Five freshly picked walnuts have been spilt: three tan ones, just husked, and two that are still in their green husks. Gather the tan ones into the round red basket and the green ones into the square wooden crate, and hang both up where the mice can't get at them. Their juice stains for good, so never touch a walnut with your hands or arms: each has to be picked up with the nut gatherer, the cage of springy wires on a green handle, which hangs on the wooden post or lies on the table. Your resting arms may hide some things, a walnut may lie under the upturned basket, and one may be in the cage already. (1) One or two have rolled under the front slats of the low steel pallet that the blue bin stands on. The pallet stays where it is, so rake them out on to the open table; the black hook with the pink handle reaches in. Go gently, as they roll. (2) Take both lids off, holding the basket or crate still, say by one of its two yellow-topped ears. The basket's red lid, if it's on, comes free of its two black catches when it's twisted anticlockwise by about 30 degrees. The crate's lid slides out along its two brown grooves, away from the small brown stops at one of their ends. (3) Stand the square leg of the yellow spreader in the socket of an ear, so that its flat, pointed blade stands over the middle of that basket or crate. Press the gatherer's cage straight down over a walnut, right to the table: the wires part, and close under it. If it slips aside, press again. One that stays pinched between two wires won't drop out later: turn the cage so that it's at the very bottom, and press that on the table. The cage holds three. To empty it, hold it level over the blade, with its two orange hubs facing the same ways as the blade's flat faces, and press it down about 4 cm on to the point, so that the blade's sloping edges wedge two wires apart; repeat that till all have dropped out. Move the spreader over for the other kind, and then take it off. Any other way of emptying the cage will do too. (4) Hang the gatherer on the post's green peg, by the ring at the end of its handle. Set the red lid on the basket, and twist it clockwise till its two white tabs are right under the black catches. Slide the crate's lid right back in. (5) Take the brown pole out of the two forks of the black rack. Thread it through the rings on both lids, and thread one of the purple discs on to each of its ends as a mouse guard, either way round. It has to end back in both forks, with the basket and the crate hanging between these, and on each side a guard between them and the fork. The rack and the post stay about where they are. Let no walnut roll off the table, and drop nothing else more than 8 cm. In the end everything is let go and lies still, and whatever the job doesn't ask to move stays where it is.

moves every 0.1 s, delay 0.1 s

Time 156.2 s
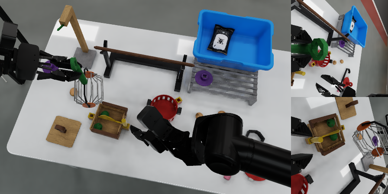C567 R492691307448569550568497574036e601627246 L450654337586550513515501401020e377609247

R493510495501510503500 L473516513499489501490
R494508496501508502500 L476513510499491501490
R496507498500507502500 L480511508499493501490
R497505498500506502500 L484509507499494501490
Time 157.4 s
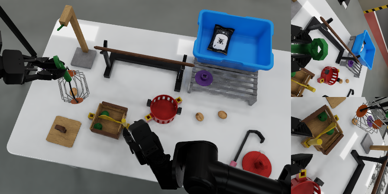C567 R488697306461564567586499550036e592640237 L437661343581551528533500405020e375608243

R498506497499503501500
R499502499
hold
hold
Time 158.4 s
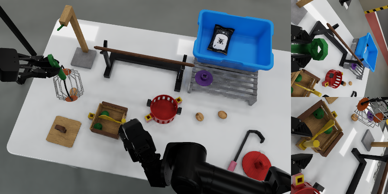C567 R483704311464563568588499548036e585644238 L429667348581552527532500405020e379615247

R494510510 L496520504
R497505505500500500471 L500522501
R499502502500500500471 L500521501
R499493500500500500479 L497525498
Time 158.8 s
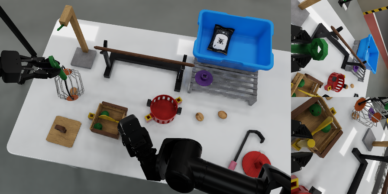C567 R482706314464563568588500547016e582644240 L428674350581551528532501405020e383620249

R499486499500500500492 L499520497
R498480501501500500492 L499507501
R500479501501500500492
R500474501
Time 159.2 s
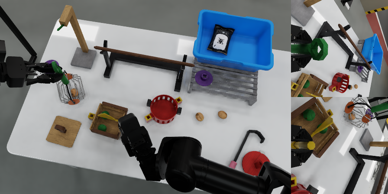C567 R482700313464563568588499547016e583643241 L428679349581551528533500405020e385622250

R500470501
R499479502 L500494500
R499492501 L500487500
Re499503497 L500479500
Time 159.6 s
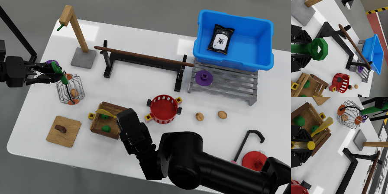C567 R482693314464563569588499547016e584642242 L428677349581551528533499406020e384621250

L500478500
L501482500
L501486500
L501487500
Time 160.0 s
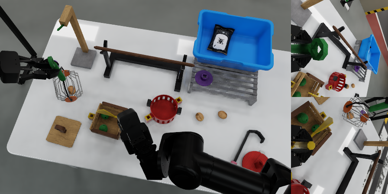C567 R482693314464563569588499547016e584642242 L428670349581551528533500405020e381617248

L500489501
L501490501
L501491500
L501490500
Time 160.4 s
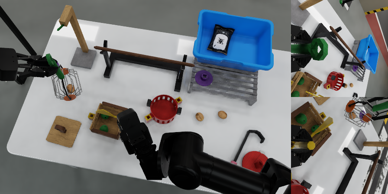C567 R482693314464563569588499547016e584642242 L428667349581551528533500405020e380615248

L500491500
L500492500
L501496501
L501498501
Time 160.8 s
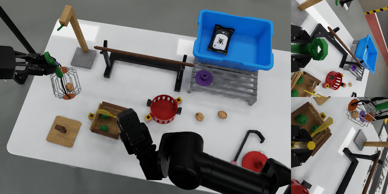C567 R482693314464563569588499547016e585641242 L428665349581552528533500405020e379614248

L501498501
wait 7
R513500507500494500490
R526499513500488500490
R540499521501487498490
R536497519501487499490
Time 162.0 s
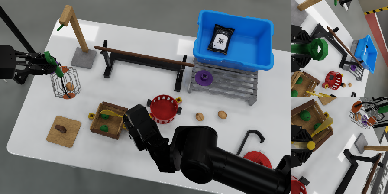C567 R489693317453563562580500560016e593636243 L428664349581551528533500405020e379614248

R531498516501489499490
R531500515500489499490
R533500517500488499490
R532500518501490499490
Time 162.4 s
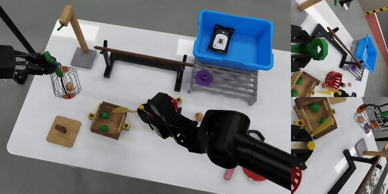C567 R501692323442563552567500574016e603627244 L428664349581551528533500405020e379614248

R531501516501490499490
R533502516500488499490
R533501517500490499490
R532500517501490499490e505493501
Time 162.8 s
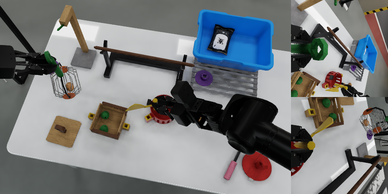C567 R512692328434563541553500585016e608620245 L428664349581551528533500405020e379614248

R534501516500488499490e502495502
R532501517500491499490
R529500517501492499490
R523500513500491500490
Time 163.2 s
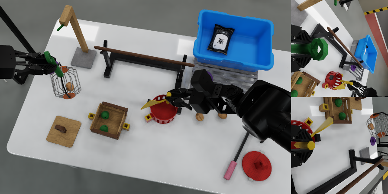C567 R523692333428563529538499593016e608618246 L428664349581551528533500405020e379614248

R522501512500493500490
R518501510501495499490
R515501508500496499490
R510503506
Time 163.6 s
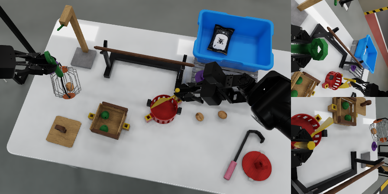C567 R529692336426563522528500596016e606617249 L428664349581551528533500405020e379614248

R507506505501499500490
R505507502
R505508501499498500490
R505507502
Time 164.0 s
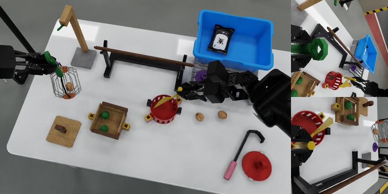C567 R531694338425563520526499597016e604618250 L428664349581551528533500405020e379614248

R506507503500499499490
R505504502
R502502500
hold
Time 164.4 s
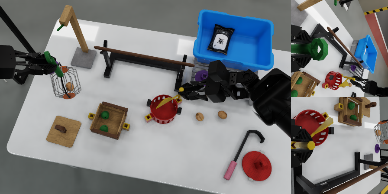C567 R533696338426564520525499597016e603619251 L428664349581551528533500405020e379614248

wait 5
R502503501501501502490
R503506501501502504490
R502508499500502503490
R499506500
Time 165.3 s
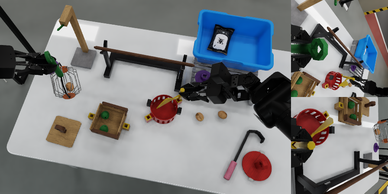C567 R534698338424561521527499596016e602620251 L428664349581551528533500405020e379614248

R498505501
R499506500
R499509500
R499510500
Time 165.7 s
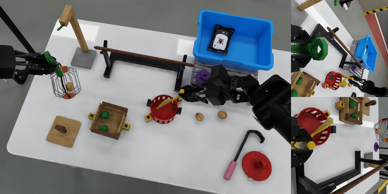C567 R534700339424561522527499596016e601622251 L428664349581551528533500405020e379614248

R499508499
R500508499
R500508499
R499509499
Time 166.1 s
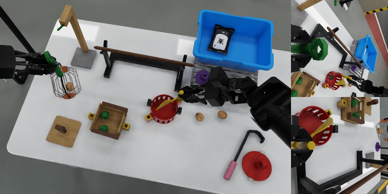C567 R534703339424561522527499596016e599624251 L428664349581551528533500405020e379614248

R499509499
R499508499
R500505499
R499502499
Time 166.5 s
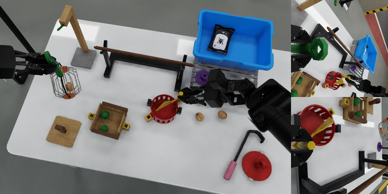C567 R534706339424561522527499596016e597625252 L428664349581551528533500405020e379614248

R499501499
R499501499
R499501499
R499501499
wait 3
R499500499500500500522
R499500500500500500522
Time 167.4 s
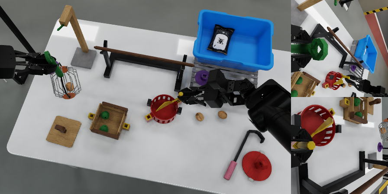C567 R533706338423561522527499596018e597625252 L428664349581551528533500405020e379614248

R500500500500500500518
R501501500500501500507
hold
hold
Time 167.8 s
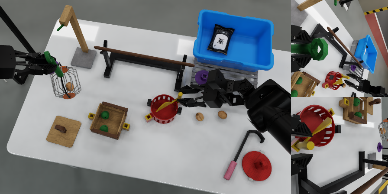C567 R533706338423561522527499596036e597625252 L428664349581551528533500405020e379614248

hold
hold
R512490497
R523481494
R519485497
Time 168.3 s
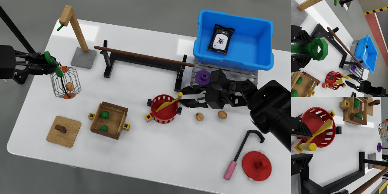C567 R538703337424561522528500596036e601623249 L428664349581551528533500405020e379614248

R516484496500501500500
R520481491500502500500
R523483494
R519485491500506500500 L510495493
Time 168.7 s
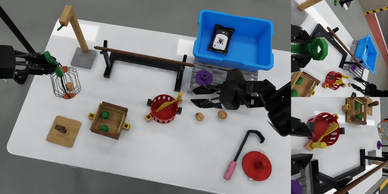C567 R547697334425561524530499595036e610618243 L428664349581551528533500405020e378613247

R523486486500511500500 L519491487
R528487483500512500500 L523491482500501499490
R523488482499510500500 L525492480
R523487483500511500500 L527491479
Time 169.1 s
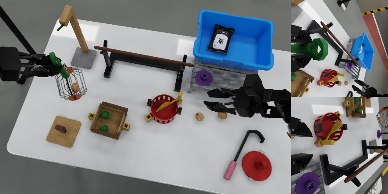C567 R558692329430562536546500589036e619613232 L437660344582550529534500406020e376608243

R523487484500511500500e517488466 L529489478500501500490
R513492488499506500500e509494478 L519494484
R513491490500507501500 L519494484500501499490
R521489487500511500500 L523490483
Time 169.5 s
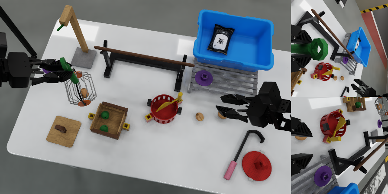C567 R566688324435562545557500582036e625608221 L446656338582549530534500406020e373604238

R528489483499512499500 L530487479
R514492489500506500500 L519492486
R514492490500507500500 L520492486500501499490
R521489487500511500500 L525492485500500498490
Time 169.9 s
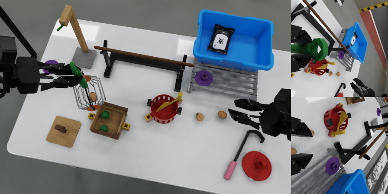C567 R575684319443562553569500573036e629601212 L455652332582549529534500406020e373605235

R527488484500512499500 L532489481
R514493489500506500500 L520493487
R514493489500506500500 L522494489
R521490487500510500500 L528496489500500499490
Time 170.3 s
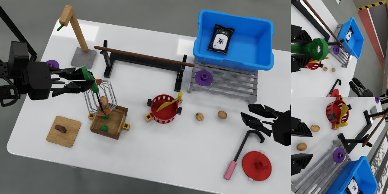C567 R584681314451563561578500563036e631594204 L465649327583547530534500406020e373606234

R528489484499512500500 L536495485
R514493488499507501500 L523497490
R515493489500507500500 L523498491501501499490
R521491486500510500500 L530501493
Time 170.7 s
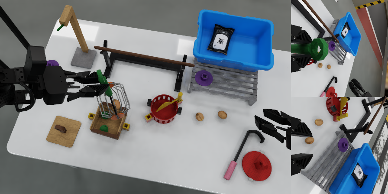C567 R593677310460563567586500551036e631587197 L476647324583546530534500406020e373605237

R527490483499512499500 L537500489500501498490
R514494489499507500500 L524499493
R503498496 L524499493
R498500499 L531500494500501499490
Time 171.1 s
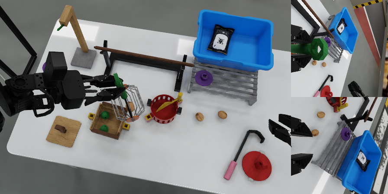C567 R600674305468564570591500541036e631582193 L487648321584545531534500406020e375607242

L538498491
L525498495
L525498494501500498490
L531500494
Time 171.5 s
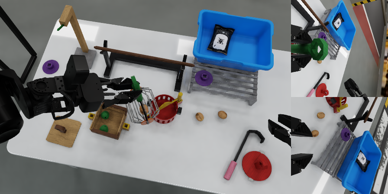C567 R600674305468564570591500541036e631582193 L499647319585543531534500406020e380617247

L538499490
L524497495501501499490
L524499496
L531503497501500499490
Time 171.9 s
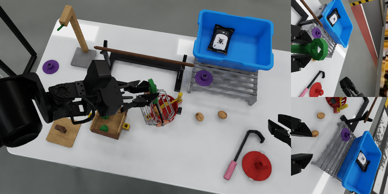C567 R600674305468564570591500541036e631582193 L510647317585543531534500406020e388626251

L538503495500501497490
L524503497
L523506501
L529508505
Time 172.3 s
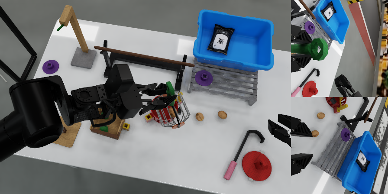C567 R600674305468564570591500541036e631582193 L522649317586540531533500406020e397634255

L536509502500501499490
L522506502
L522509503500500499490
L529511507
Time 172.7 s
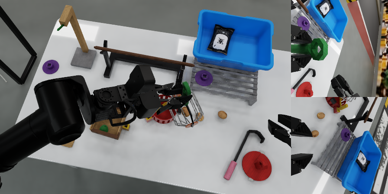C567 R600674305468564570591500541036e631582193 L533651318587539531533500406020e407639259

L535513505
L521509504500500499490
L521509505
L529512507
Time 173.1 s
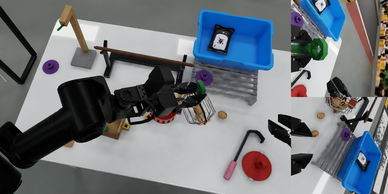C567 R600674305468564570591500541036e631582193 L544655320587538531533500406020e417642262

L533512505500500499490
L522509504
L517508503
L517506505500500499490
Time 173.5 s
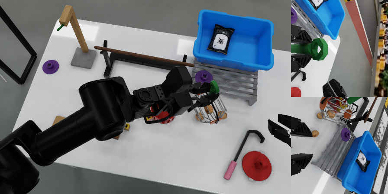C567 R600674305468564570591500541036e631582193 L554658322588537531533500406020e425645264

L517506503
L514507502
L511505502
L509503502
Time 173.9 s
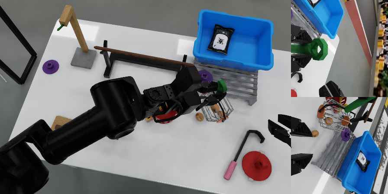C567 R600674305468564570591500541036e631582193 L560660324588536531533499406020e430645265

L508503501
L508503500
L508503501500501499490
L508503501
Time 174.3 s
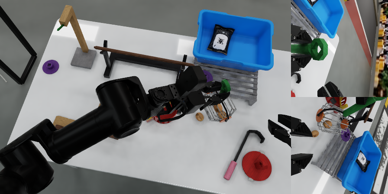C567 R600674305468564570591500541036e631582193 L563661324588536530533499406020e433645266

L505503501
L502501499
hold
hold
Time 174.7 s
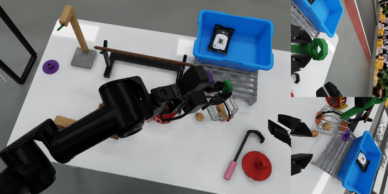C567 R600674305468564570591500541036e631582193 L564662324588536530533499406020e435646266

hold
L513505498
L526510496
L527515495
L520518498
L510522500
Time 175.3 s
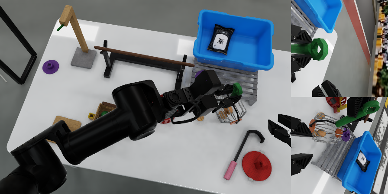C567 R600674305468564570591500541036e631582193 L573666324589535530533499405020e441646266

L504524499e501498502
L500526499e497498503
L499526500
L499522500
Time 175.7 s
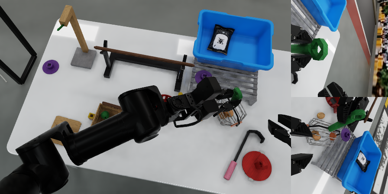C567 R600674305468564570591500541036e631582193 L575675324589535530533499405020e442646266

L499520499
L500512499
L500505499
L500503498
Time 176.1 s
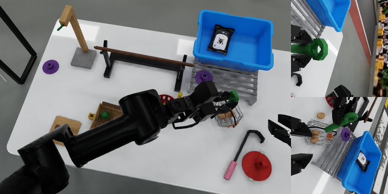C567 R600674305468564570591500541036e631582193 L574679324589535530533499406020e443647265

L500503498
L500494499
L500484498
L500469500e494491513
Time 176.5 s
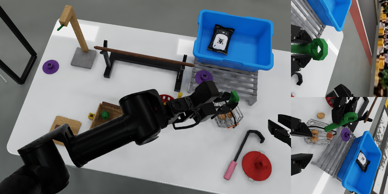C567 R600674305468564570591500541036e631582193 L574677323588537530532499405020e442646267

L500460502e494489516
L494465502501506504490
L487474500499510508490
L486482507500507508490
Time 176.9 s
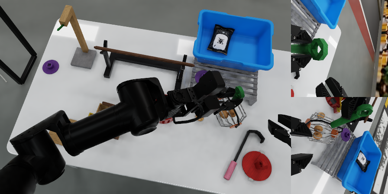C567 R600674305468564570591500541036e631582193 L571666322588542523526498403020e440641273

L492488504501505505490
L494495501500505504490
L493497501499505504490
L492496502499504504490
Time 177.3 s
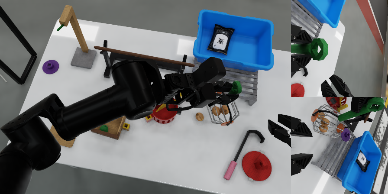C567 R600674305468564570591500541036e631582193 L569662323586548515518499402020e438635279

L493497503499503504490
L496499502
hold
hold
